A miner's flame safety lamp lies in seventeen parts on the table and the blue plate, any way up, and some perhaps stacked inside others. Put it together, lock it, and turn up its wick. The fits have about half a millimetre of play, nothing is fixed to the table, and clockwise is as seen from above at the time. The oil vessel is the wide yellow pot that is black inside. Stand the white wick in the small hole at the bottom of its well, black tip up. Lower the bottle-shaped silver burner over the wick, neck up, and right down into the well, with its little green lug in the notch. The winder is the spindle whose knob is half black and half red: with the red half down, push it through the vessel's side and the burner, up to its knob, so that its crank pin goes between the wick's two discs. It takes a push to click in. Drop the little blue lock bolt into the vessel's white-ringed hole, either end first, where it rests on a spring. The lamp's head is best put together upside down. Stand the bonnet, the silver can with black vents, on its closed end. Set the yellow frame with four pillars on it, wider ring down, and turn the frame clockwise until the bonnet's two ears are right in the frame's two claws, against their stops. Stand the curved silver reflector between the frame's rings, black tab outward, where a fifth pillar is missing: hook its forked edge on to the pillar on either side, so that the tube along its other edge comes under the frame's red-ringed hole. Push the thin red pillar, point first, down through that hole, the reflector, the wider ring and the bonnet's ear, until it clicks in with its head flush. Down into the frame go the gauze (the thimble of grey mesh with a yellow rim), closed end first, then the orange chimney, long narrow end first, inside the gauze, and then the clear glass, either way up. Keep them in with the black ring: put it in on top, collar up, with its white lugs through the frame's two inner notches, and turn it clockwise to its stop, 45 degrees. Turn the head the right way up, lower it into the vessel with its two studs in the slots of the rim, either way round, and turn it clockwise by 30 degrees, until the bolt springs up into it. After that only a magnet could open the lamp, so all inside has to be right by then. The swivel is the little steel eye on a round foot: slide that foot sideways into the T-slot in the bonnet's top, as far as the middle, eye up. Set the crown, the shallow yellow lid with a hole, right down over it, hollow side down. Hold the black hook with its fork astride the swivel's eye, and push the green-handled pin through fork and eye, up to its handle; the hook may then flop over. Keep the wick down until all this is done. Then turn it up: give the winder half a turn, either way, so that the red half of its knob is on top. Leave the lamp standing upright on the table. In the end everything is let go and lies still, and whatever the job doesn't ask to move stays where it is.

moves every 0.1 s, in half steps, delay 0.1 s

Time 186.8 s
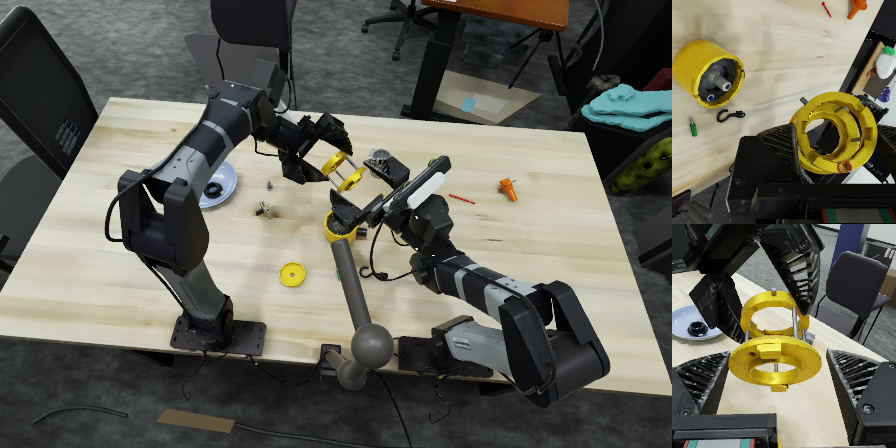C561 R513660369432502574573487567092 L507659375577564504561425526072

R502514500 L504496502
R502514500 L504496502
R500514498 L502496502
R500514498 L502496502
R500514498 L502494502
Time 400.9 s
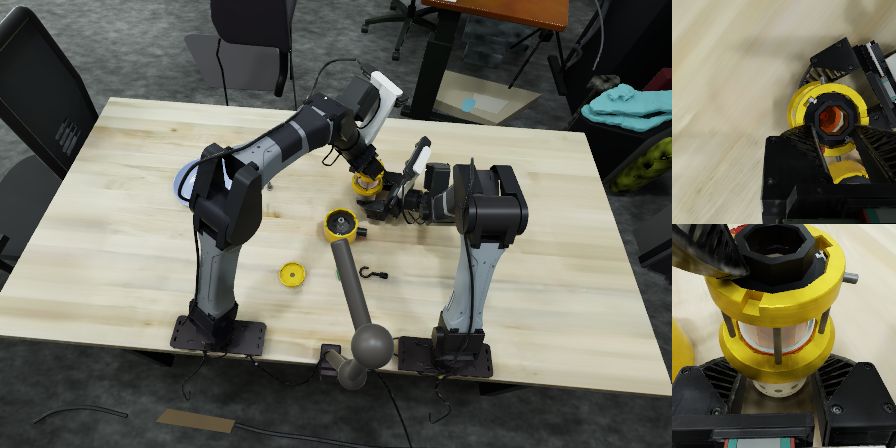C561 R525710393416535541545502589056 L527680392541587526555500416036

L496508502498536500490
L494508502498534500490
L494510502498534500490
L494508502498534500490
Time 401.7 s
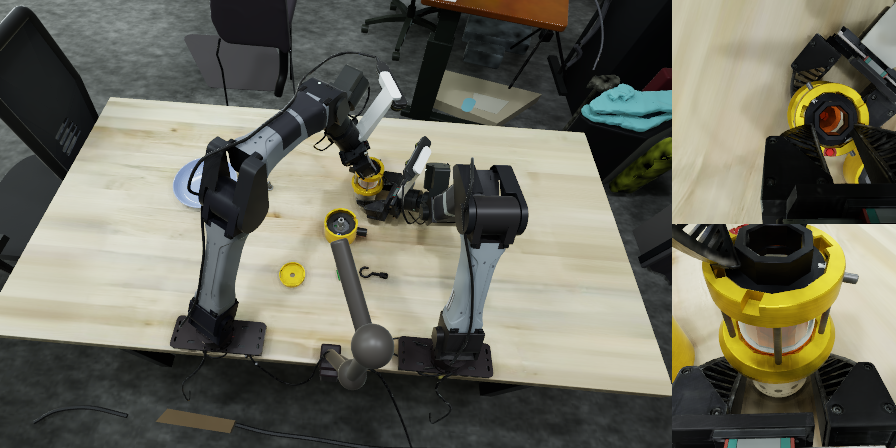C561 R525710393416535541545502589056 L527681392548587510522499402036

L498508502500536500490
L502508498500536500490
L500506496502534502490
L498504494504534504490
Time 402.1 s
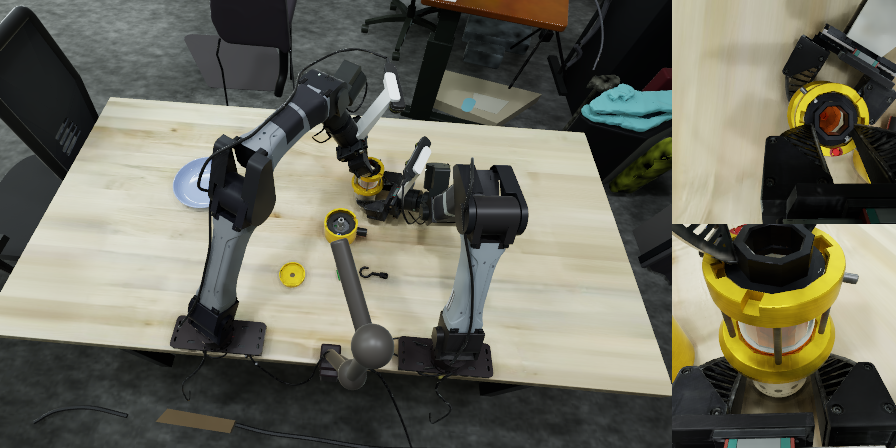C561 R525710393416535541545502589056 L527681392549587501503499400036

L494504498504522504490
L496504498504518504490
L494504496506518504490
L494504498506518502490
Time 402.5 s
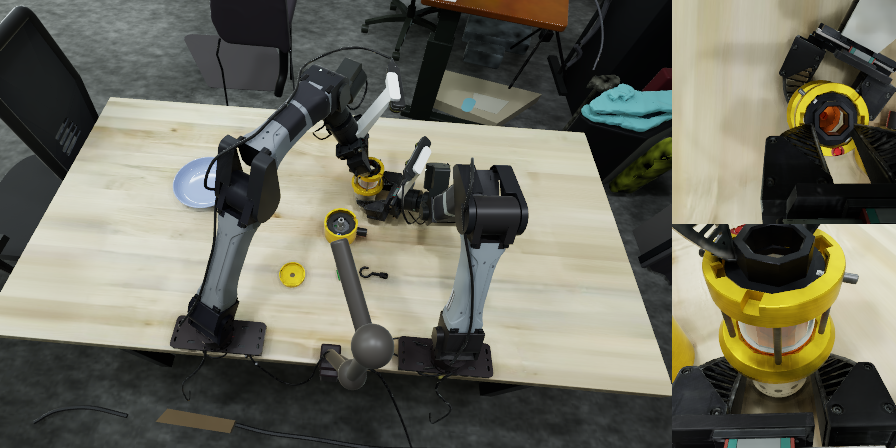C561 R525710393416535541545502589056 L527681392549587497499498400036

L494504496506518502490
L494504496506518502490
L496504498506516502490
L496504498506516502490
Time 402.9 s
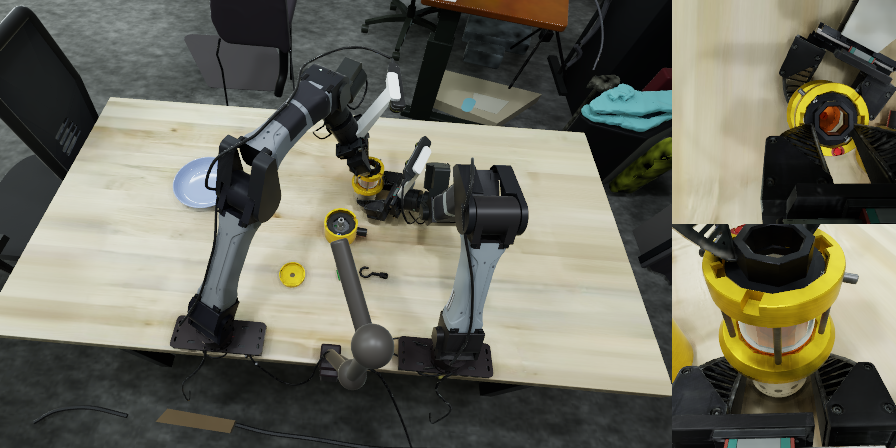C561 R526710393416535542545502589056 L527681392549587497498498400036

R498500496 L496502498506514502490
R498500496 L496502498506514502490
R498500496 L496502498506512502490
R498500496 L498502498506510502490
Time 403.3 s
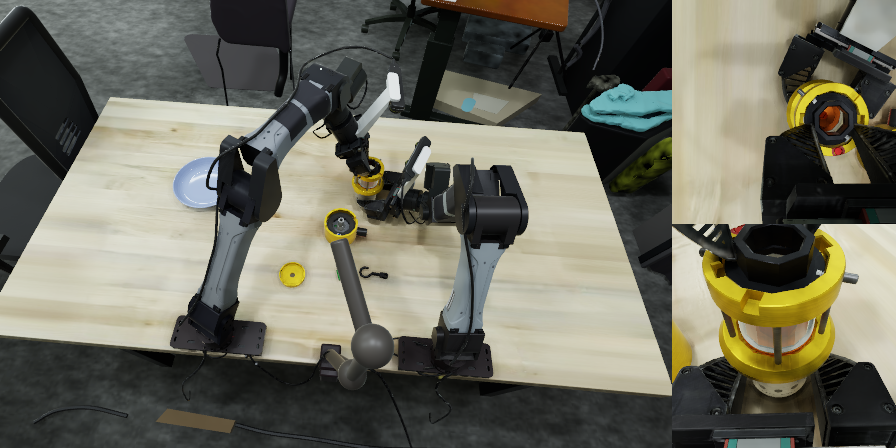C561 R526710393416535542545501589056 L527681392548587496496498400036

R498500494 L498502498506508502490
R498500494 L498502498504506502490
R498500494 L498504498
R498500494
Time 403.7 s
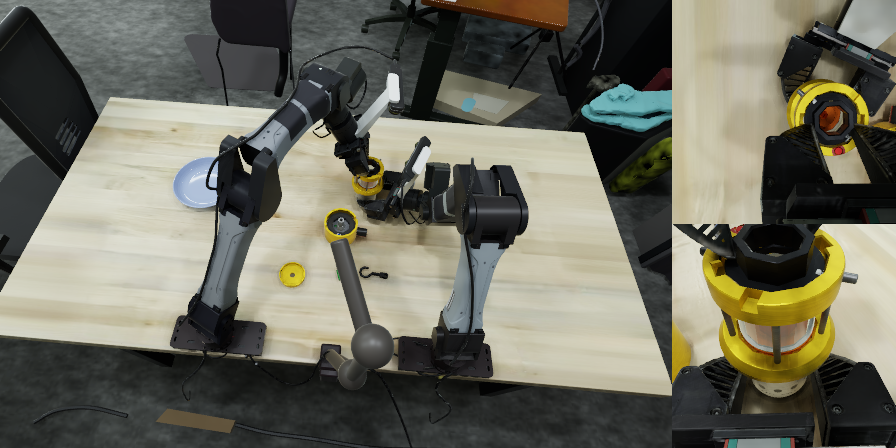C561 R526710393417535542545500589056 L527681392549587496494499400036

R498500494 L498502498504504502514
R498500494 L498502500502504502508
R498500494
R500502496490502507490 L500498504492478501500
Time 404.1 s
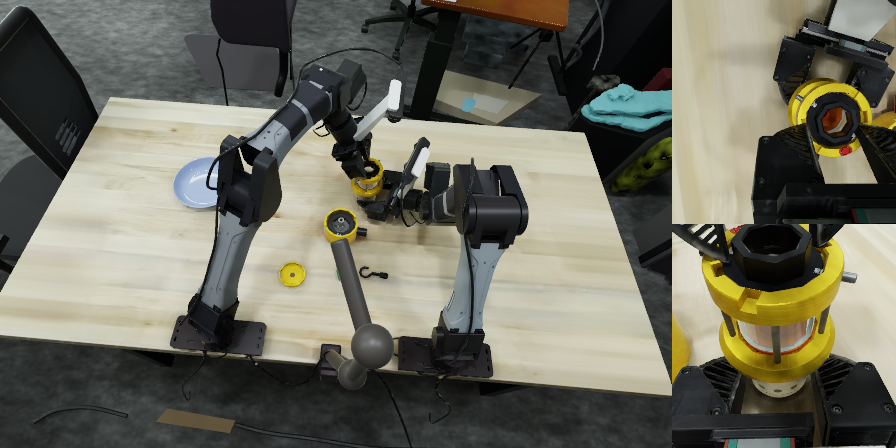C561 R525709393416535542543495590056 L526681391547588494480504402045

R500502496486504507490 L503496508490472501500
R500502496486504507490 L501496508488468501500
R500502496486504507490 L500496506486468501500
R500502496488504507490 L500496506486470501500
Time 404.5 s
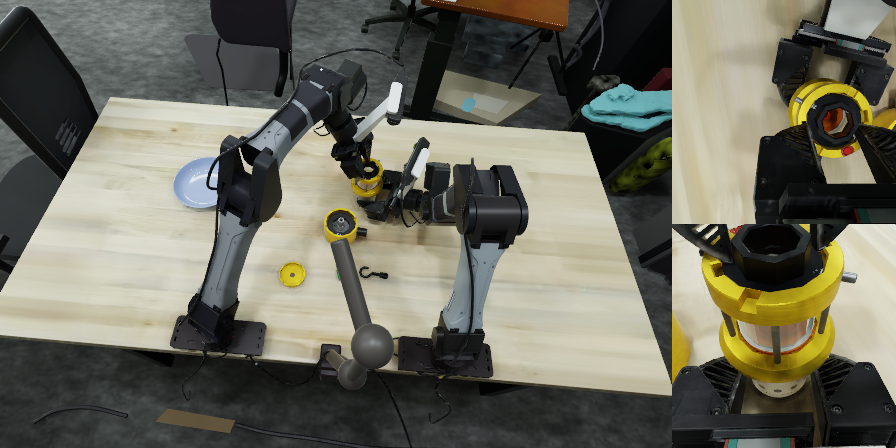C561 R525709393416535542543495590056 L527681391547588495478506403044

R500502496490502507490 L500498504486472501500
R500502498492502505490 L500496502488474499500
R500502498494500504490 L500496502490478499500
L500498498490482499500
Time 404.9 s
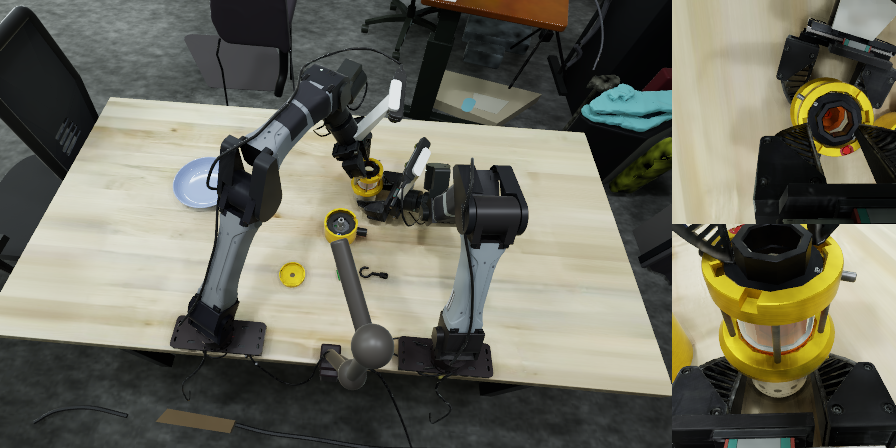C561 R525710393416535542544499590056 L527682392547588496484504401044

L500496496492486501500
L500496496492488501500
L498496496494492500500
L498498498
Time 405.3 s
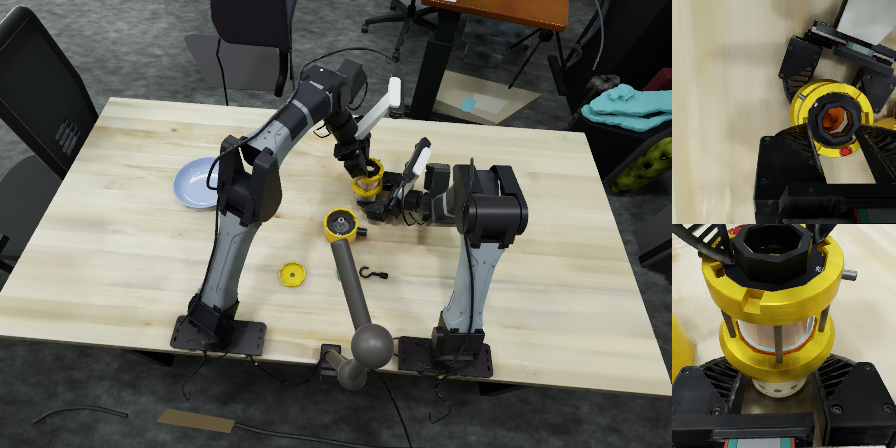C561 R525710393416534541544500590056 L527681392548588496489501401044

L498498498
hold
L510478493496494500500
L519460487492488499500
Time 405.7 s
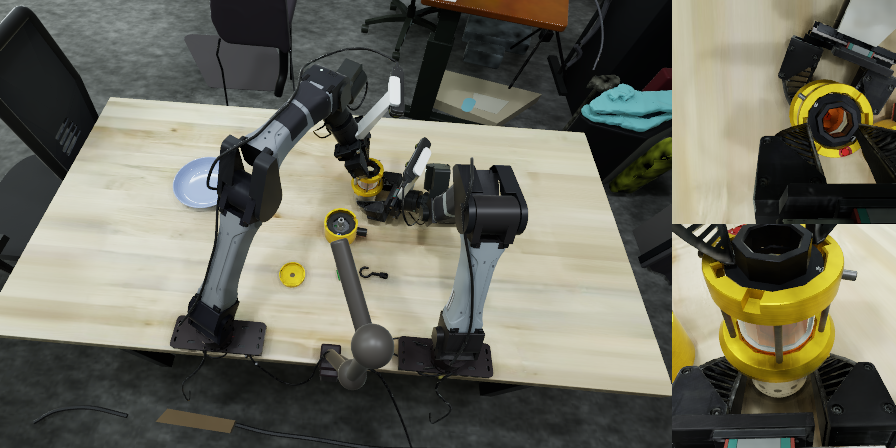C561 R525710392415534541544500590056 L527681391547588495491500400044

L518434495502482498500
R500500504 L516410503514480495500
R500500504 L510432499510470499500
R502500504 L504456496506462502500
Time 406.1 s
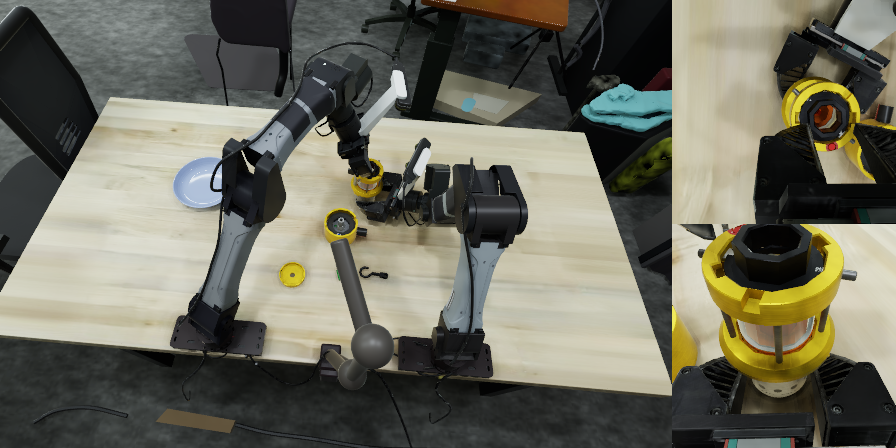C561 R525710392415534540543500590056 L527678390543590497502496400044

R502500506 L504472494504454504540
R502500504 L501480492502452506540
R502500504 L504482496502452506526
R502500504 L504482500504456506507
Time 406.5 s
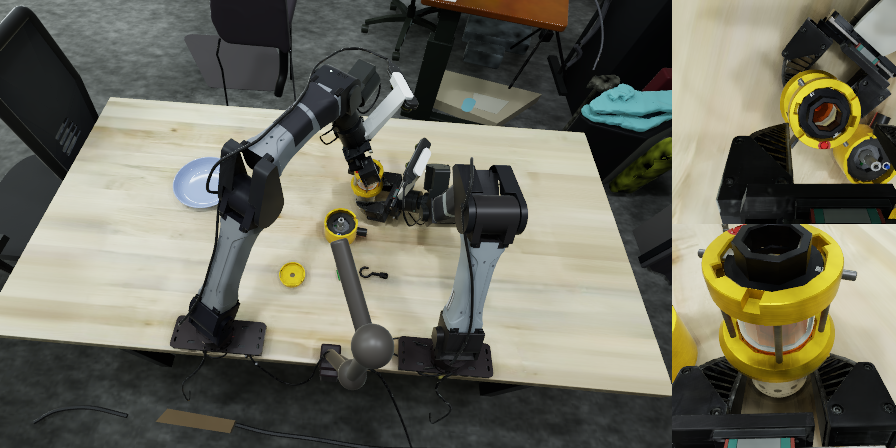C561 R525710392415534540543500590056 L526680389535593505525495403084

R500500504 L504476502506464504500
R500500504 L503454510510460497500
R502500504 L503440518514456493500
R502500504 L505438516513468491500
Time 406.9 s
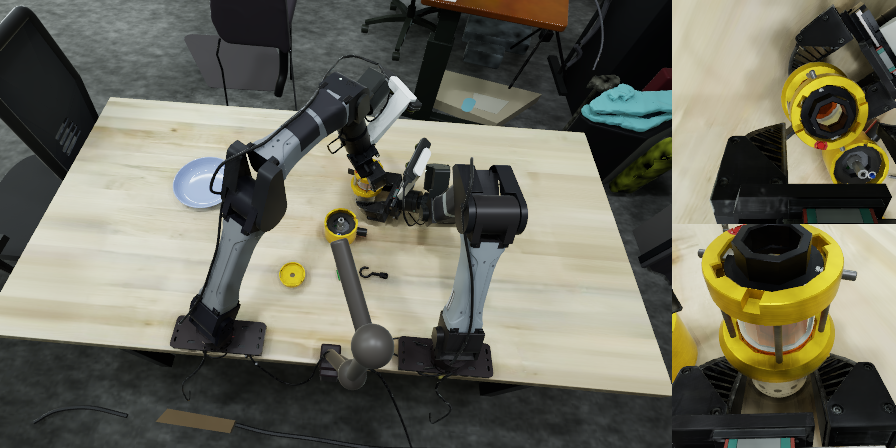C561 R525710392415534540543500590056 L525683389527596510545497411089

R502500504 L507440510513482491500
R502500504 L513442507513494489500
L514442505513500487500
L516440503513502487500
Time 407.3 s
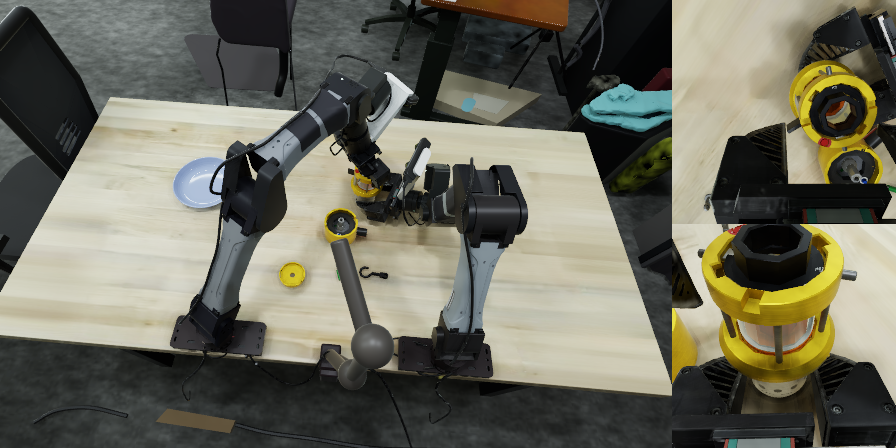C561 R525710392415534540543500590056 L524682390524596514556498417089

L516442503513504487500
L514446503511504489500
L512460503509504491500
L506480504506502496500
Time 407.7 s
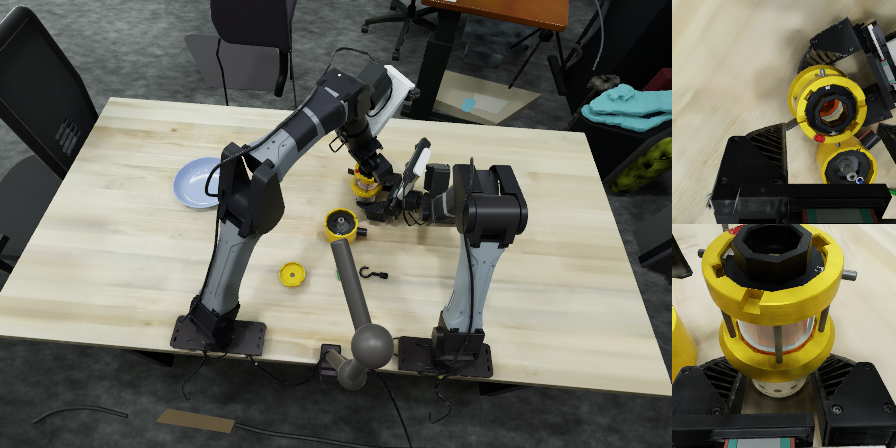C561 R525710392415534540543500590056 L526677391527595518556500417089

hold
L502506500
L502506500
L502506500
L500506500
L500506500
L500506500
L500506500
L500506500
L500506500
L500506500
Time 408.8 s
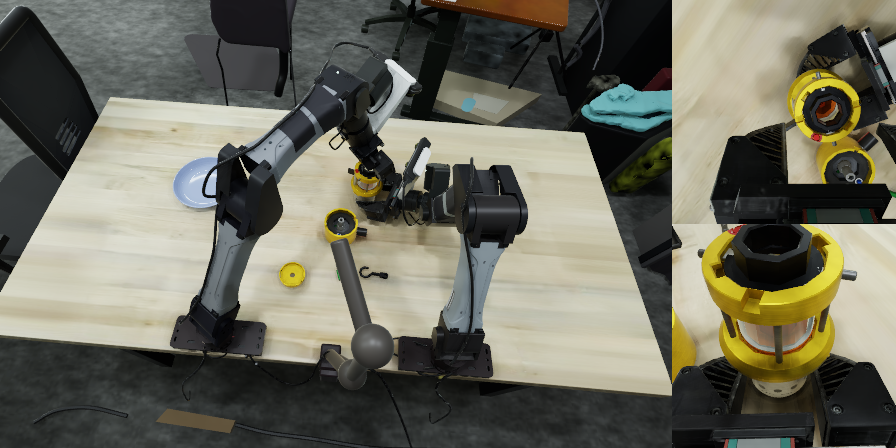C561 R525710392415534540543500590056 L526674391529594520555501417089

L500506500
L500506500
L500506500
L498506500
L498506500
R500498500500500500523 L500506500
R500500500500500500523 L500506500
R498498500500500500520 L498506500
R496496494 L498504500
